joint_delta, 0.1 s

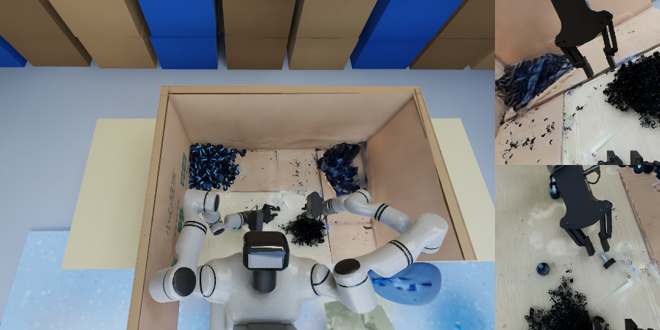R joints 32 53 -145 -104 -84 -44 130, 257 -225 111, 5 34 -94, 99 -14 0, 31. L joints -82 -114 42 -79 54 57 51, 272 -98 57, 25 -80 -55, -87 6 -48, 21. Camera 40 57 1237, 37 -2 -93, -1 -100 2

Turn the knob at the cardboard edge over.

R500500500500500500500501 L465486541507518513665501
